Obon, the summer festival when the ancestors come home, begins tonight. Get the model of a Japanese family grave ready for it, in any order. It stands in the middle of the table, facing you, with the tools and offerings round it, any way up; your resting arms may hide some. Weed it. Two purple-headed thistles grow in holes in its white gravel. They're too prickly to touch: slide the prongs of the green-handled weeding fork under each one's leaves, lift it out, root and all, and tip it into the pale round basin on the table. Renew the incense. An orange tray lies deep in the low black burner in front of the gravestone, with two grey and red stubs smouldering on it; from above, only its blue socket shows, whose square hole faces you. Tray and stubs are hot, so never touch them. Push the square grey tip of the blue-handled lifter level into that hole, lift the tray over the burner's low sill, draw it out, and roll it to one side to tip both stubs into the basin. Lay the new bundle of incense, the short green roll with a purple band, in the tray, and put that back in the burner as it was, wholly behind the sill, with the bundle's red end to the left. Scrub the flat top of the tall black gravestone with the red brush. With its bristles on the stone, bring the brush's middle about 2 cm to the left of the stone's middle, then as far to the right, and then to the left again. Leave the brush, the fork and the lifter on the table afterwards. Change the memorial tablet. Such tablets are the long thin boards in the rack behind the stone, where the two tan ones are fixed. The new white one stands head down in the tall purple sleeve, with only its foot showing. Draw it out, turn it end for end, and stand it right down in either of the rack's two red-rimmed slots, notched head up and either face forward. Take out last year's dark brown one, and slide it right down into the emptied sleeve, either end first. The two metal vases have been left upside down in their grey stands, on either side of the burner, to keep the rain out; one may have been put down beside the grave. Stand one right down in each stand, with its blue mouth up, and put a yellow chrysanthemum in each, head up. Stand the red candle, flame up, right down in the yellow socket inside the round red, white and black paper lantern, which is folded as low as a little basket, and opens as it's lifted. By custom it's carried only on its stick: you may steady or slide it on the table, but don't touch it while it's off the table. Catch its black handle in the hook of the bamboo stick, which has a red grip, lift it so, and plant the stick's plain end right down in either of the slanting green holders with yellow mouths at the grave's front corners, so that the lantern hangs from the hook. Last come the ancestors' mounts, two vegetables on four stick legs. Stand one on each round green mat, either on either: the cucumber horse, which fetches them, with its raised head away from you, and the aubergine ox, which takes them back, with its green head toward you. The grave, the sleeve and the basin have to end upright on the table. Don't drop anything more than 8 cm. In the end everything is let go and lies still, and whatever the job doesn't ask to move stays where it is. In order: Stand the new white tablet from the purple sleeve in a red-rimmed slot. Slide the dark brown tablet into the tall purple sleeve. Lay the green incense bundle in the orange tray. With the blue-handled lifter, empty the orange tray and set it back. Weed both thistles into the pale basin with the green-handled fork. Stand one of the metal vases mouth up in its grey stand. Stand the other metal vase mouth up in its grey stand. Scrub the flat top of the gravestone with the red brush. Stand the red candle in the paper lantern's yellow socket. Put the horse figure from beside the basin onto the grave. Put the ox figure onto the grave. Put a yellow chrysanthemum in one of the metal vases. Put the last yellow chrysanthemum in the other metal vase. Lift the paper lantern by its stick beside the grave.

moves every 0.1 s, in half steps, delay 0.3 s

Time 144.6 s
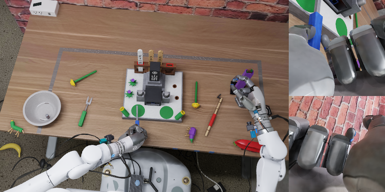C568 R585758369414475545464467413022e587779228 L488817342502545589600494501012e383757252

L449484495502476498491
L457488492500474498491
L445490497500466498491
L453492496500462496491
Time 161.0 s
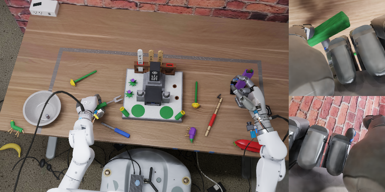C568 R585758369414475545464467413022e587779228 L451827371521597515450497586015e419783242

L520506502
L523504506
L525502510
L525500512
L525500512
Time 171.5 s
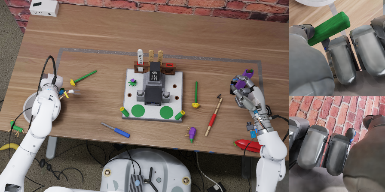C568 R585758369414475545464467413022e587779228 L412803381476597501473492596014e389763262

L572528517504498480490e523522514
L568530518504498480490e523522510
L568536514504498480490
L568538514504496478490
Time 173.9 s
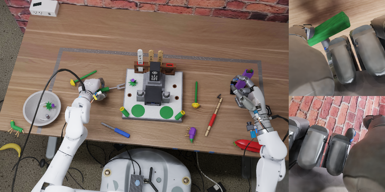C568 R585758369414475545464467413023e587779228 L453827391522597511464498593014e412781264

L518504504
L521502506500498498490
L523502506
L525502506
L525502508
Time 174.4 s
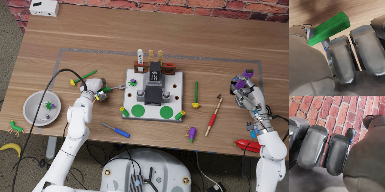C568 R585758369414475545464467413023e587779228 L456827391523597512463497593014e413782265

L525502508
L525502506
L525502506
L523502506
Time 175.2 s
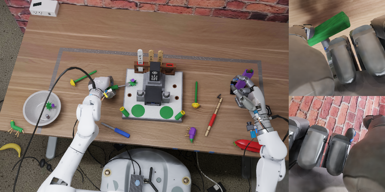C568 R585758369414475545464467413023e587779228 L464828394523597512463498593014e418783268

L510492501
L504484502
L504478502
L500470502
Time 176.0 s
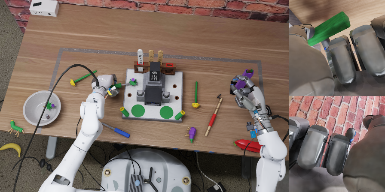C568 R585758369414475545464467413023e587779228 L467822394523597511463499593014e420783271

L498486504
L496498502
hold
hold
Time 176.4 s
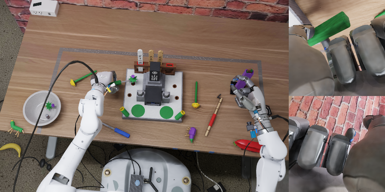C568 R585758369414475545464467413023e587779228 L468816394523597511464498593014e419783272

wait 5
L473484491500502500490
L444466481
L424458481502502502490
L428464481
L448478485502502502490
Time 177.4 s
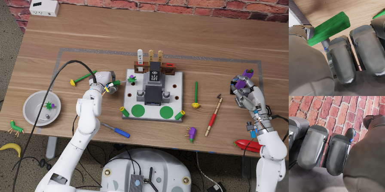C568 R585758369414475545464467413023e587779228 L463813393524597511464499593014e415782271

L448482483
L442480477500504500490
L444482485
L440484486
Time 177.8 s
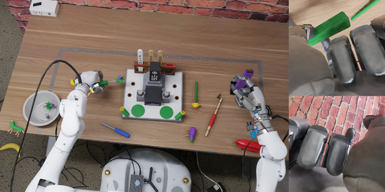C568 R585758369414475545464467413023e587779228 L450808389524597511467498594014e407778265

L438486480500502500490
L444488483
L440488484502500502490
L438490480502504500490
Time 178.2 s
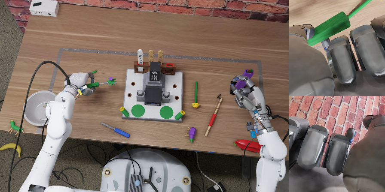C568 R585758369414475545464467413023e587779228 L441805386524596510468498595014e402775261

L442492483
L438496484
L436496478
L442496483500500502490e476478476
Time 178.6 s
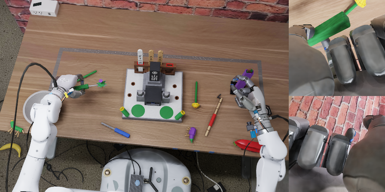C568 R585758369414475545464467413023e587779228 L429802382525596511469497595014e396772254

L438498484e476476478
L436498478500502502490
L442500481
L440500482500502502490
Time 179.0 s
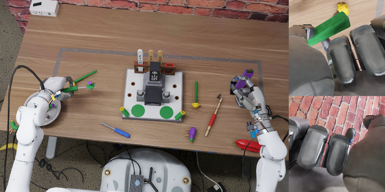C568 R585758369414475545464467413023e587779228 L420801380525596511470497595014e393769250

L436502480
L440502484
L440502482
L436502478500502500490
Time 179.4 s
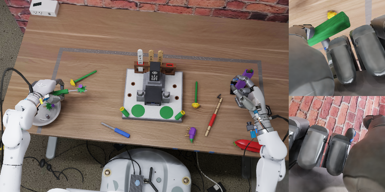C568 R585758369414475545464467413023e587779228 L407801375524597510472497596014e390765246

L440504484
L440506484
L438506480500502500490
L444506481
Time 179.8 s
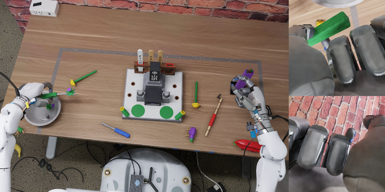C568 R585758369414475545464467413023e587779228 L397801372524597510472497596014e388762244

L440506482500502500490
L436510480
L442510483
L444512483498500500490
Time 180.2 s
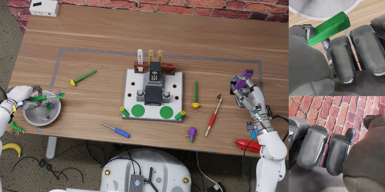C568 R585758369414475545464467413023e587779228 L385802369525596510475497597014e386759243

L440512480
L444510483500500500490
L446512483502502500490
L440518482
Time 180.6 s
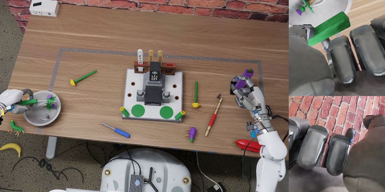C568 R585758369414475545464467413023e587779228 L375804365524597509476498597014e384757244

L446516485
L451516487498502504490
L450520485499504508490
L465520487498502516490
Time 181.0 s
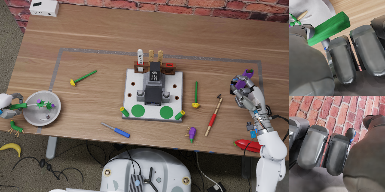C568 R585758369414475545464467413023e587779228 L364807362525597509476497597014e381754247

L485516491496500522490
L506504499497502528490
L516502500497502532490
L522500500497502534490
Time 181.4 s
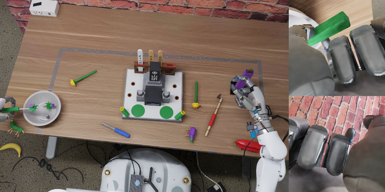C568 R585758369414475545464467413023e587779228 L357811360511599506478496598014e381752247

L524500500497502534490
L526494502497502534490
L530494501497502534490e506498473
L534494501495502535490e502496480
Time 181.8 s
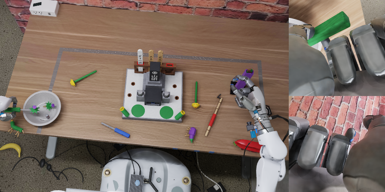C568 R585758369414475545464467413023e587779228 L359810360486599504479493598014e382754240

L534494499493504533490
L536492501495504533490
L532492501497502534490
L528500499498502518490
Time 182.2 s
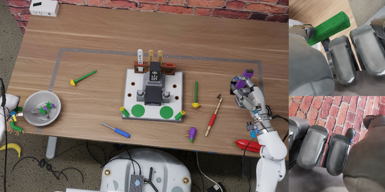C568 R585758369414475545464467413023e587779228 L362809361465594501481492598014e383754237

L528502501497504514490
L516496500496500520490
L524496502496502522490
L524498502498502520490
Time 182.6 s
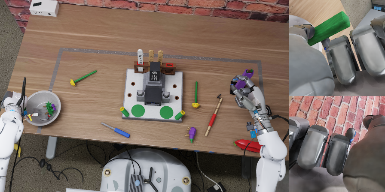C568 R585758369414475545464467413023e587779228 L366807361449586500483490598014e384755237

L524498502498502520490
L524498502496502520490
L520500502497502512490
L514502503
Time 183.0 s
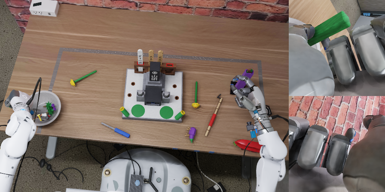C568 R585758369414475545464467413023e587779228 L368806361436576498484489598014e383755239

L506502499
hold
hold
hold
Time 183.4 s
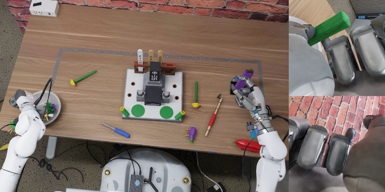C568 R585758369414475545464467413023e587779228 L370805361432573497485490598014e383754241

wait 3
L502476500
L504450500502498498490
L512446501507494491490
L520462498510490483490
L534486495514484477490
L542498494515480472490
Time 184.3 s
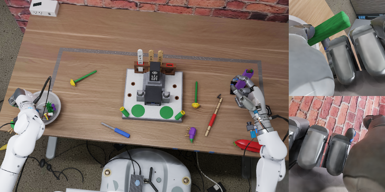C568 R585758369414475545464467413023e587779228 L372799361434575497483489598014e383755240

L553510491515480468490
L559514490515482468490e531534485
L563520490515482468490e535534483
L565526488515480470490
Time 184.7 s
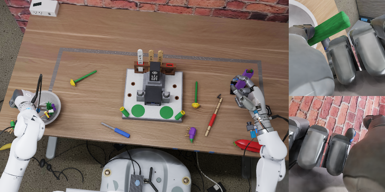C568 R585758369414475545464467413023e587779228 L381799359451587497466484593014e389761237

L567532486513480469490
L573534485515482468490
L569538487515482468490
L569544485513482469490
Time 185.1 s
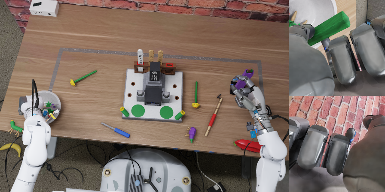C568 R585758369414475545464467413023e587779228 L392804356470596502450483585014e398769233

L543530490508488481490
L541534492508488481490
L547542491512484475490e550516473
L541540488506490479490e538510478
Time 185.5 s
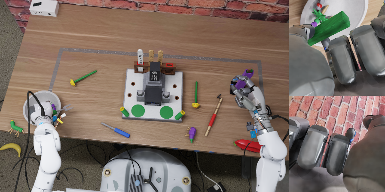C568 R585758369414475545464467413023e587779228 L403810354487599508438486577014e409775228

L537544488506490481490
L537550490512484477490
L533550487506488481490
L525550488504490484490
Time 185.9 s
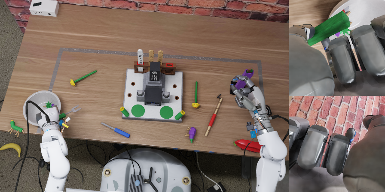C568 R585758369414475545464467413023e587779228 L409815353498599514431488571014e416777225

L520546496507490485490
L519546492505490485490
L514538495503494492490
L508534495502496496490
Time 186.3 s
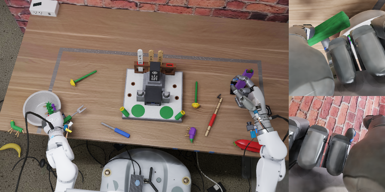C568 R585758369414475545464467413023e587779228 L415826352510597520423495564014e425778221

L506530495
L504524498
L502520500
L502518500
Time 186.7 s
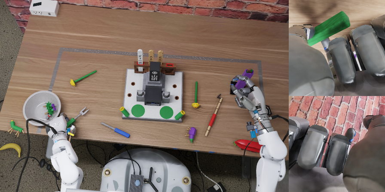C568 R585758369414475545464467413023e587779228 L417832351512597522421496562014e429779219

L502516500
L502516502
L502516502
L502514500
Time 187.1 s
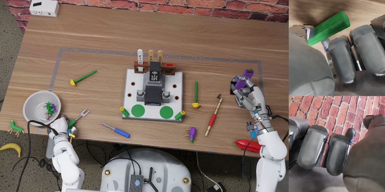C568 R585758369414475545464467413023e587779228 L416834351512597522421496562014e430779219

L504510498
L504508498
L504508498
L504508498
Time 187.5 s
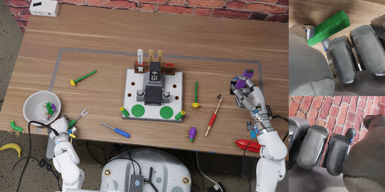C568 R585758369414475545464467413023e587779228 L416835351512597523422495562014e430779219

L504508498
L504508498
L504508498
L504508498
L504508498
L504508496
L504508496
L504508496
L504508496500500498520
L504508496500500498520
L504508496498500498515
L508506497
L510508497
L510508497
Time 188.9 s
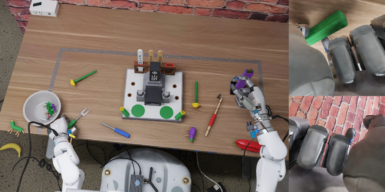C568 R585758369414475545464467413023e587779228 L415835351512596524421495561028e430779219

L510508497
L510508497
L510508497
L510508497
L510508497
L510508497
L510508497
L510508497
L510508497
L510508497
L510508497
L510508497
L510508497
L510508497
L508498495
L507488493
L503470492
L495454494
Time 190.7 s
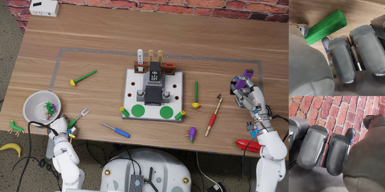C568 R585758369414475545464467413023e587779228 L416835351512597523421495561029e430779219

L492442497
L487440495
R482502502499498490500 L491432485502504496500
R466504505498496480500 L492426477501508492500
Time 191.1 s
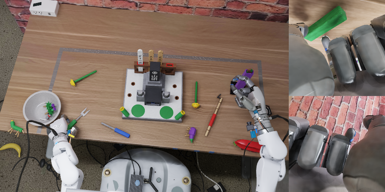C568 R585758369414475545464467413023e587779228 L417828349514597521422498562029e428777217

R454502506498494476500 L489420471501512492500
R450504507496494474500 L487420471501512492500
R446506505496494474500 L485420471501510494500
R444506505496492474500 L485420471501510494500
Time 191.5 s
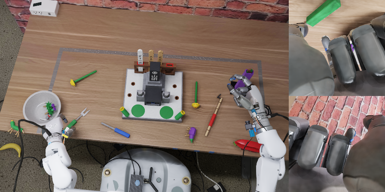C568 R580758370411485544462470413023e589778228 L417817345521596519425503566029e425774213

R440510506496492476505 L489420473501510490500
R438512506496494476505 L487420473501510490500
R434512506498494476500 L486418475501510492500
R432512508498492474500 L486418475501512490500
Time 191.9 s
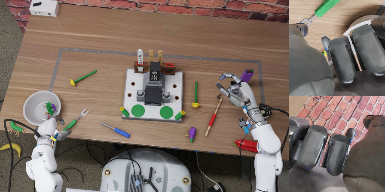C568 R570760371409502541460474412024e593775229 L418804338532593516431511572029e419769209

R430516509496492474500 L486418477503512488500
R430514509496494474500 L482420482503508490500
R426518507498492474505 L483420486503508488500e458478502
R424520507498492474505 L489420489504510484500e448472503
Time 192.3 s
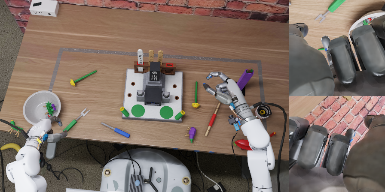C568 R558764373409519537459479411026e597773232 L418790332544589511441519578029e415766207

R427522509498492476500 L483430486503508486500
R427524509498492476500 L485438489502506484500
R427526509498492476500 L490438499504506484500e461480510
R424528507496492476500 L492438501504508482500e454468506
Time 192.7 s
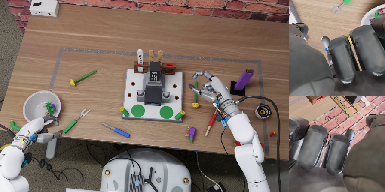C568 R544769375413538533459484410030e602770239 L418774328558581507451528583029e407762208

R426530507498494476500 L492450501502506482500
R429530509498494474500 L493456507502504480500
R428534507498492476500e505484578 L499456512504504478500e471480509
R454516506499494486500e505486552 L497472510505502487500e471464491
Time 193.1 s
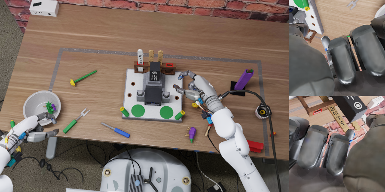C568 R531776377420553529460489409030e604768250 L419764327570571505461533586029e402759210

R458522506498494484505 L495484511501500490500
R453534509498494478505 L501480514502502482500
R436544506496492476500 L504472522504502478500e483492512
R458524506499496486500 L503482516503502486500e482480500
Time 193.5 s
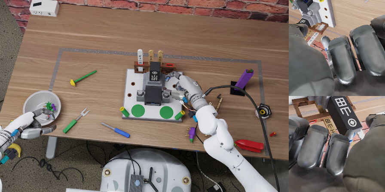C568 R523781378426562526461492408032e604767260 L419759329577563504466536587029e398757212

R460526506499496486500 L502490518503500488500
R461544508498496480500 L506488524504500482500
R444556505496492476500 L509484531506500477500
R464534505497494484500 L506488522505500485500e493500511
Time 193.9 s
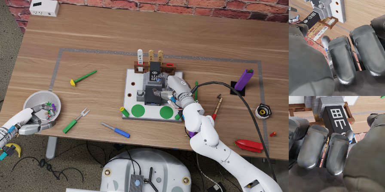C568 R514788380434572523463495407034e601766271 L420755332585553505471538588029e396756213

R468534505497496484500 L505492528505498485500e495502511
R469548511498496480500 L507496533504498482500
R452564505496494476500 L510496541506498477500
R470540503498496484500 L507494527505498485500
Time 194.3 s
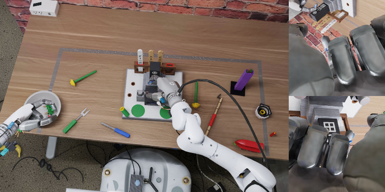C568 R506798381445581519466498406034e595765282 L421753338592539507476539589029e396759217

R486512501 L508498541506496481500
R502500504e493510493 L510500561509492471500
R504500502e493512491 L515506575511490465500
R500506498 L517506575511490467500
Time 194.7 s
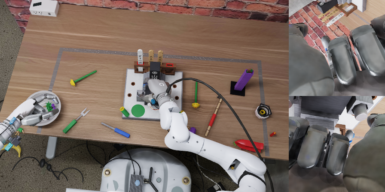C568 R501804381451586516468500405034e590765287 L422752344595529510479539590029e397763221

R500506498 L513504555508494477500
L513506555506494479500
L510506563508490479500
L512508561508492479500
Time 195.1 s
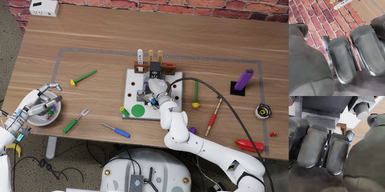C568 R501804381452586517468500405034e590766287 L424755357598507517482538590029e402771229

Re493512491 L507502535505496487500
Re491514489 L505502530505496489500
R498504496 L503502532505494489500
R500504496 L505504534503494490500
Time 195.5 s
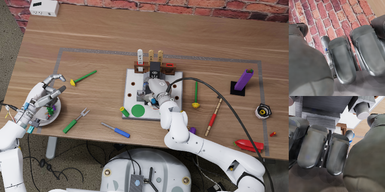C568 R501804382452586517468501405034e589767286 L426757368597493522482537591029e407777236

R500500500 L505500528503496494500
L502500522503496494500
L502500520503496494500
Re493510491 L502500518504496496500
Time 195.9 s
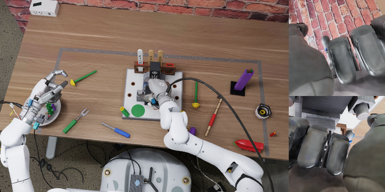C568 R501804381452586516468500405034e589768285 L426758373596488525481537591029e410779239

Re491512489 L502498516504498496500e501502510
R498504498 L502498516504498496500e501502510
R500504498 L501500514
L501496508
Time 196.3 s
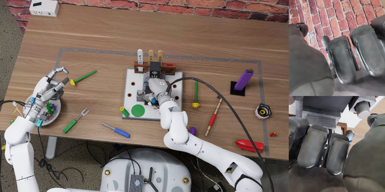C568 R501804382452586517468501405034e588769284 L427759376595483527481536591029e412781241

L498494504
L498494502
L498496502
L498496502
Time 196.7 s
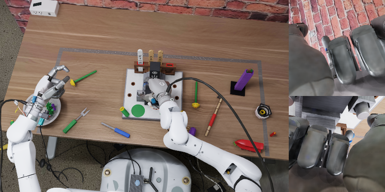C568 R501804381452586516468500405034e587770284 L427759377595482527481536591029e412781243

L498496502
L498496502
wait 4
R494514501
R488528503
R486536503
R486534501
R490528501
R490522501
